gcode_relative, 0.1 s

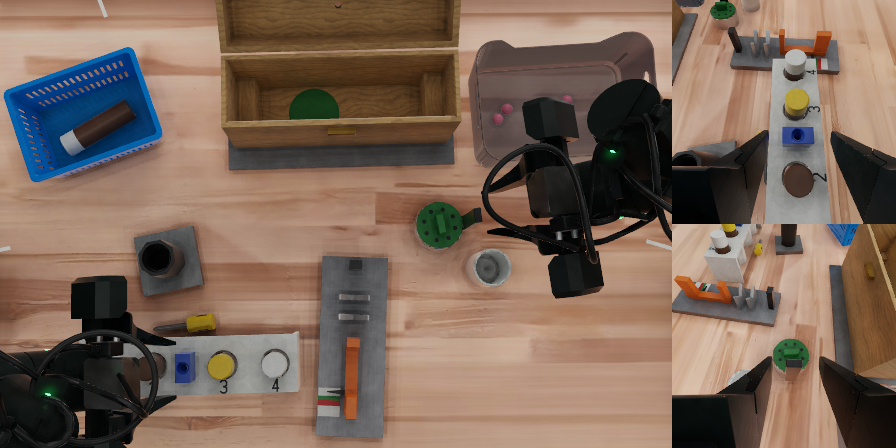R 93 -162 120, -9 73 -68, 99 13 1, 35. L -66 176 114, 2 -67 -74, -100 -3 0, 49. Camera 2 1 858, 11 0 -99, 0 -100 0

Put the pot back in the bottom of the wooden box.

T1 G91 G1 X-0.1 Y1.1 Z-3.3 A0.0 B0.0 C0.0 S33.9
T2 G91 G1 X0.0 Y0.0 Z0.0 A0.0 B0.0 C0.0 S49.5
